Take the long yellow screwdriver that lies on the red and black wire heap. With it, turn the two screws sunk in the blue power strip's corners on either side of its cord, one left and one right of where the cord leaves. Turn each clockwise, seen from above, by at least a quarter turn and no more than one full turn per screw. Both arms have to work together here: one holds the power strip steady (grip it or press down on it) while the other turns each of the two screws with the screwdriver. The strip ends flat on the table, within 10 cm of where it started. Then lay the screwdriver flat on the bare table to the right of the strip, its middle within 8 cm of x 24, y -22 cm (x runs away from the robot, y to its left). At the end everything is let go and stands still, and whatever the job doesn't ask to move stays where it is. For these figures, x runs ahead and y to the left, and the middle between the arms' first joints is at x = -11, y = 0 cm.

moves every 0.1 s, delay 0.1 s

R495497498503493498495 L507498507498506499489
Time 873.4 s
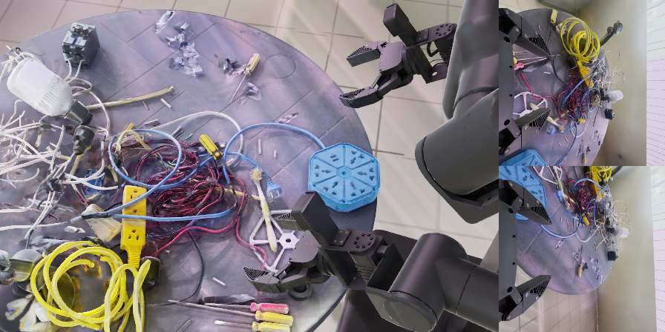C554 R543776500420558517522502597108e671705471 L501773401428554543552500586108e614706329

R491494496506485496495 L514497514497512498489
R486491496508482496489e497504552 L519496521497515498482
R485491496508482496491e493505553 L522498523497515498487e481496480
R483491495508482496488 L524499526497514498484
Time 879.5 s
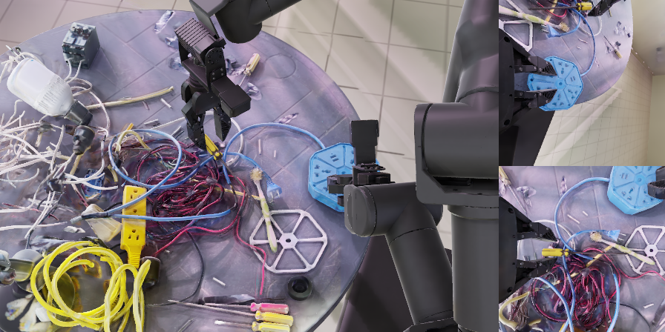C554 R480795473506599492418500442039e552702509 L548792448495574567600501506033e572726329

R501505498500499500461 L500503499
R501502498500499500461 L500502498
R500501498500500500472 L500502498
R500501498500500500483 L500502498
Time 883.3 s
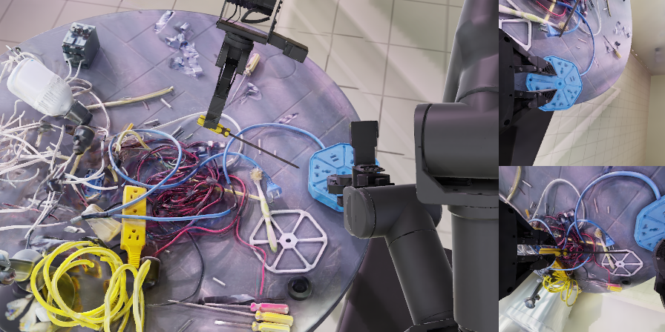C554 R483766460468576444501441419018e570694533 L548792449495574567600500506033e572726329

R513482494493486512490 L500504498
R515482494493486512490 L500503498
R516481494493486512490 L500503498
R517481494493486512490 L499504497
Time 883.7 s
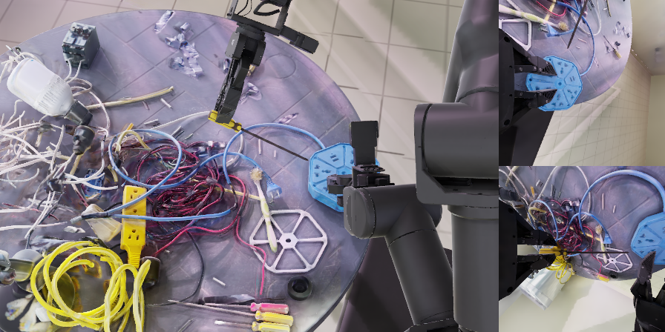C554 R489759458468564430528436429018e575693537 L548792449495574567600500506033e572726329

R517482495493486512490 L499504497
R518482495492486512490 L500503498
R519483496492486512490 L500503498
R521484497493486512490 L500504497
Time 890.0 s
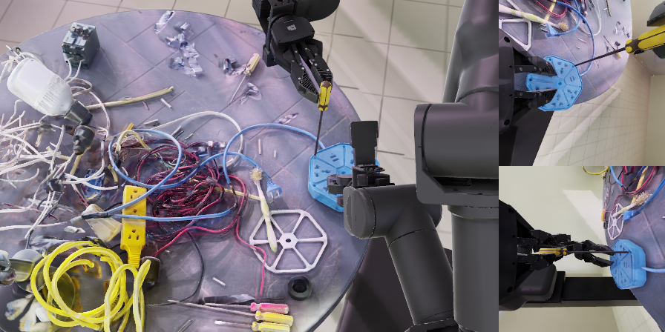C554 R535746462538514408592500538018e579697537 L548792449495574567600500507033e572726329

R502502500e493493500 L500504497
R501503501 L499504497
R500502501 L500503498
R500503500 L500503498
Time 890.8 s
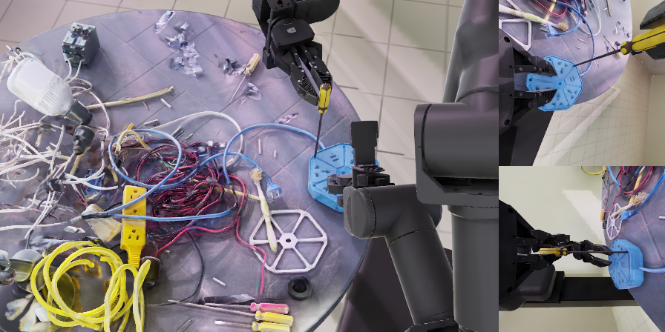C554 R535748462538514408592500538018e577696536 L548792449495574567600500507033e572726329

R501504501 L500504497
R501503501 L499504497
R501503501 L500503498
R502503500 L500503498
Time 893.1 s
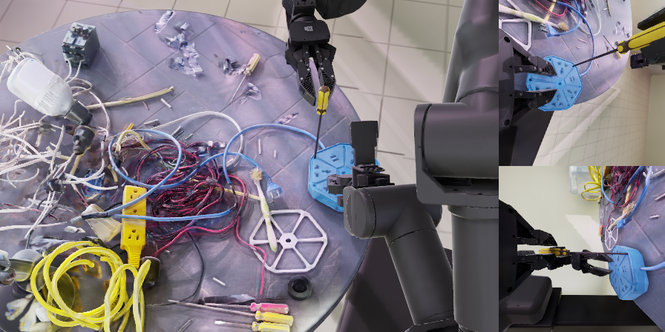C554 R534749462505514401600502506018e589690544 L548792449495574567600500507033e572726329

R504502502500519498490 L500503497
R504503502500519499490 L500504497
R504502501499519499490 L500504497
R504502501499520498490 L500503497
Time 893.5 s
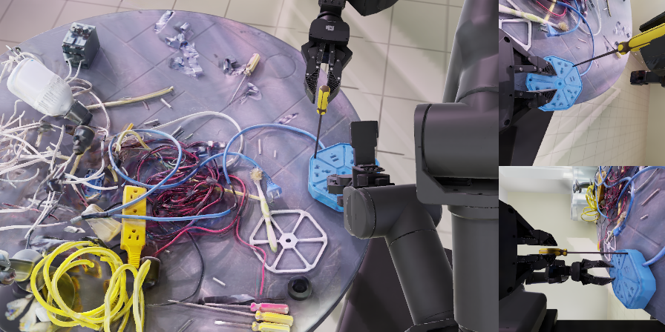C554 R533749462477513404597502477018e602686548 L548792449495574567600500507033e572726329

R504503501500520498490 L500503497
R504503501500519498490 L500504497
R504502501499519498490 L500504497
R504503501499519498490 L500503497
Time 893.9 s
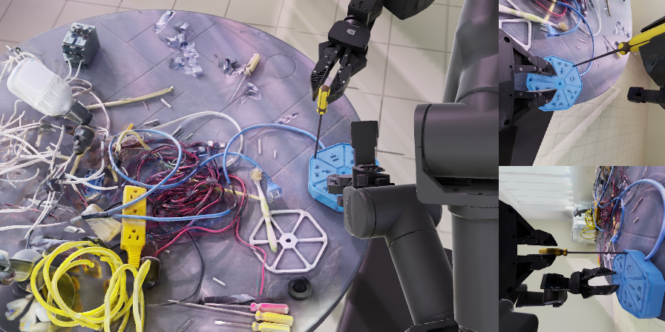C554 R533749462453513413588502453018e612684549 L548792449495574567600500507033e572726329

R504503500499520498490 L500503497
R504503500499520498490 L500504497
R504503500499519498490 L500504497
R504503500499519498490 L500503497
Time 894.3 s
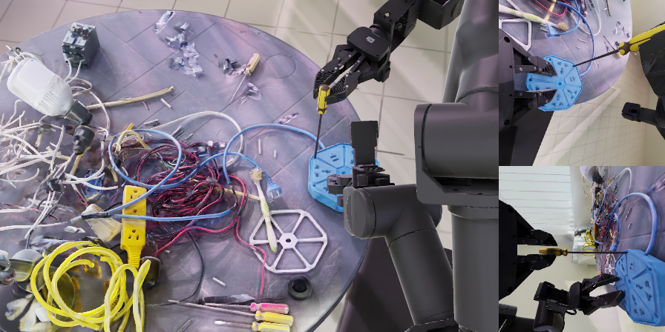C554 R533749463428513432568501427018e619683548 L548792449495574567600500507033e572726329

R504503500499519498490 L500503497
R504503499499519498490 L500504497
R503503498499519498490 L500504497
R503503498499519498490e503517494 L500503497
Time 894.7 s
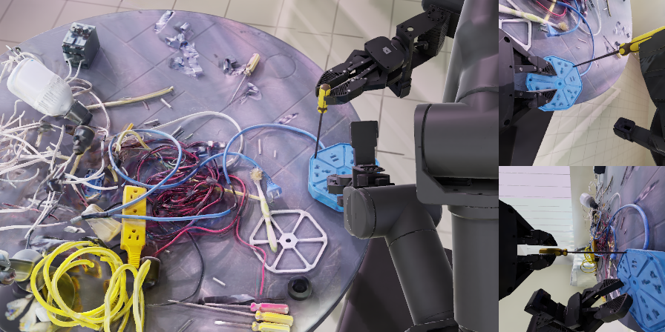C554 R533749464413513453548501412018e620686547 L548792449495574567600500507033e572726329

R504503498499519499490e502521492 L500503497
R504503499499520499490 L500504497
R503504498499519498490 L500504497
R503503498498519498490 L500503497
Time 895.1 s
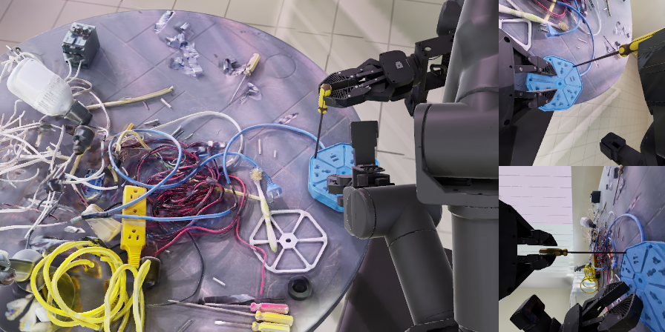C554 R533749464403512480520501402018e620694544 L548792449495574567600500507033e572726329

R503503498498519498490 L500504497
R503503497499519499490 L500504497
R502503496499519499490 L500503497
R502504497499518499490 L500504497
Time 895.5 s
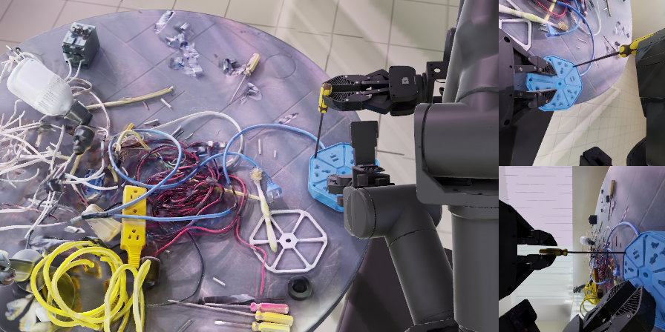C554 R533749465402512513487501401018e616708537 L548792449495574567600500507033e572726329

R502504496499510499490 L500504497
R502504496e504506494 L500504497
R502503499e505500499 L500504497
R502503499 L500503497
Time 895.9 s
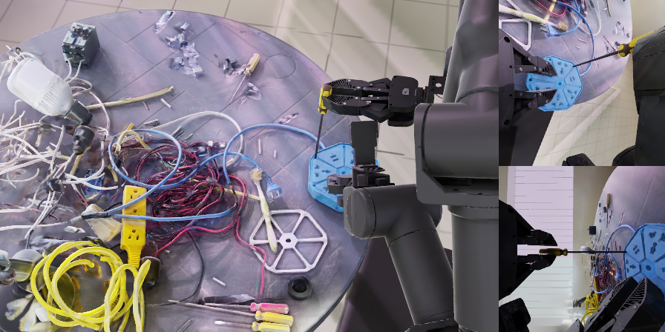C554 R533749464403512522478500402018e615714532 L548792449495574567600500507033e572726329

R502503499 L500503497
R502503499 L500504497
R502503499 L500504497
R501503499 L500504497
R501503499 L500504497
R501503499 L500503497
R501503500 L500503497
R501503500 L500504497
R501503499 L500504497
R501503499 L500503497
R501496499 L500503497
R501489499 L500504497
R501484500500491500490 L500504497
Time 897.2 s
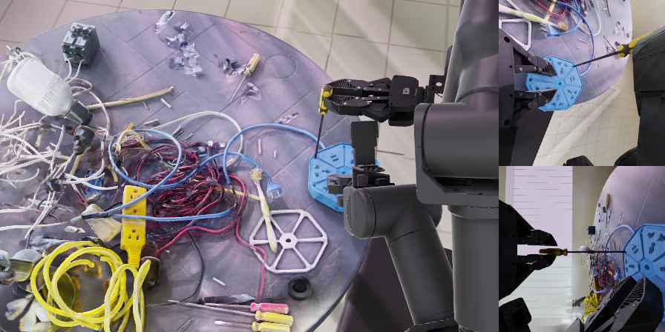C554 R534748464403514521479500402018e616711534 L548792449495574567600500507033e572726329

R500483500499483501490 L500503497
R501489505500481501490 L500503497
R501492504501481501490 L500504497
R501494505501482501490 L500504497
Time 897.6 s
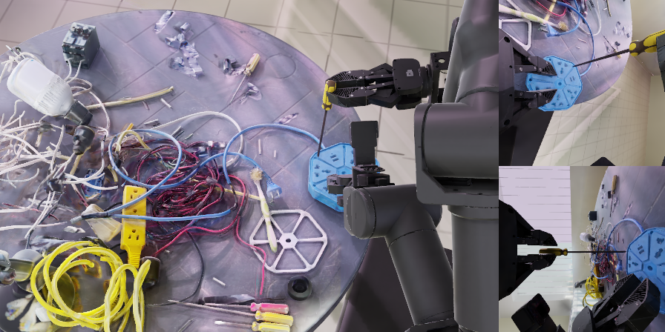C554 R535744463401515493507499400018e620698542 L548792449495574567600500507033e572726329

R501494505501482501490 L500503497
R502495506501481502490 L500503497
R503494507501481502490 L500504497
R503495507501482502490 L500504497
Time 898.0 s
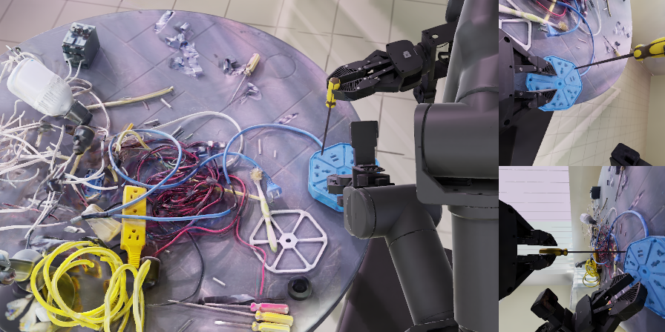C554 R537743463406515469532498405018e625686546 L548792449495574567600500507033e572726329

R503494506501482502490 L500503497
R503495506501481502490 L500503497
R502495507501481502490 L500504497
R502496507501481502490 L500504497
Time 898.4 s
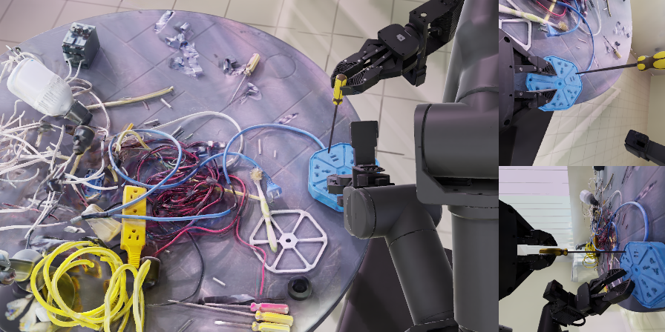C554 R540743464421515440560498420018e629677548 L548792449495574567600500507033e572726329

R503496506501481503490 L500504497
R503497506501481503490 L500503497
R503497505501481502490 L500503497
R503496504501481502490 L500504497
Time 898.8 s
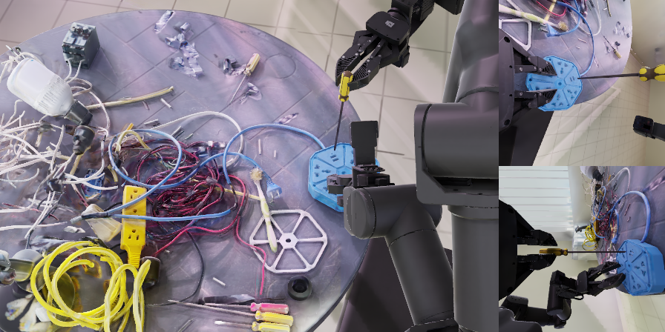C554 R543743466441514420580498440018e627675548 L548792449495574567600500507033e572726329

R503496504501480502490 L500504497
R502497504501480502490 L500503497
R501497504500481503490 L500503497
R502498504500481502490 L500504497
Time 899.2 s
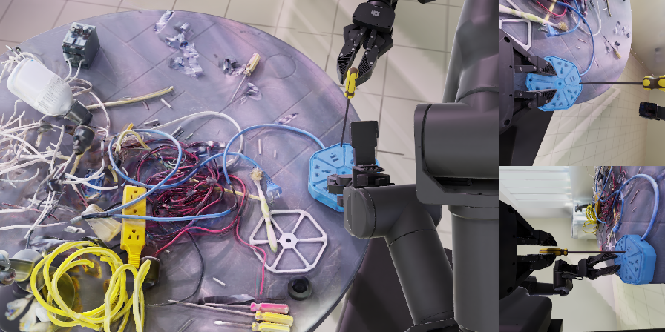C554 R546742468467514407594498466018e622678549 L548792449495574567600500507033e572726329

R502498503501480502490 L500504497
R501498503501480502490e482517498 L500504497
R501498503500480502490e480519497 L500503497
R501498502500481502490 L500503497
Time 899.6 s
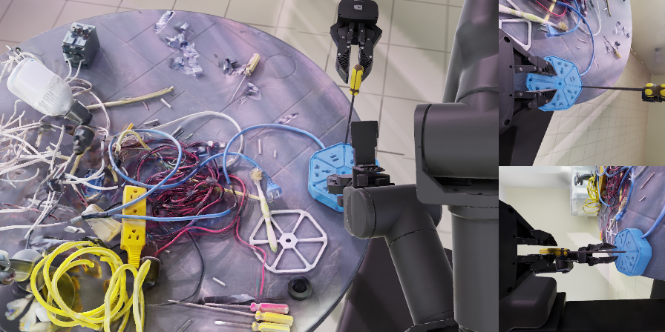C554 R549742469496513401600498495018e613684549 L548792449495574567600500507033e572726329

R501500501500481502490 L500504497
R498498501500481502490 L500504497
R498499501501480501490 L500504497
R497500501500480502490 L500504497
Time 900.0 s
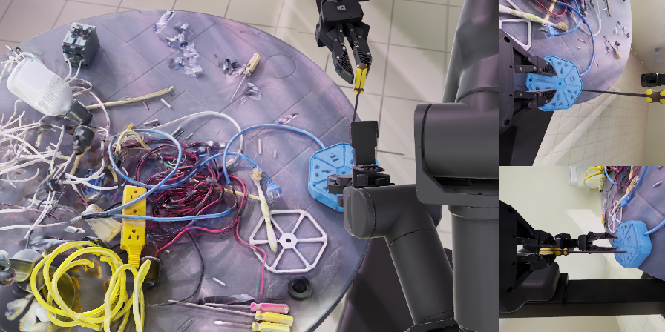C554 R551742470524513404597498524018e603690546 L548792449495574567600500507033e572726329

R496502500500481502490 L500503497
R497504499500489502490 L500503497
R496505499500497502490 L500504497
R499504501 L500504497
